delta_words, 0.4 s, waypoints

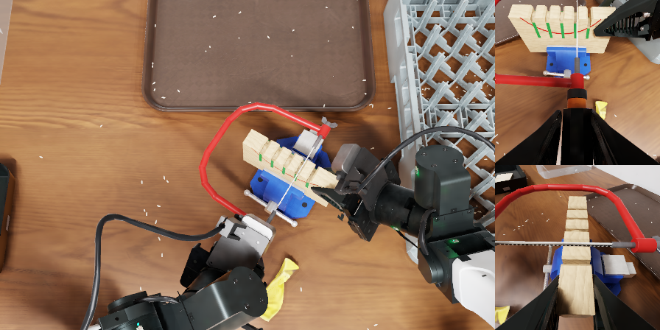R 108 782 250, -75 47 46, 52 -1 86, 27. L -4 763 145, 40 68 62, 85 -2 -52, 24. Camera 897, -1 94 34, 100 1 0

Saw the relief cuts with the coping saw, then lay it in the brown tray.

R close 27 L right 25 up 1 away 47 tipnear 1 tipleft 1 close 24
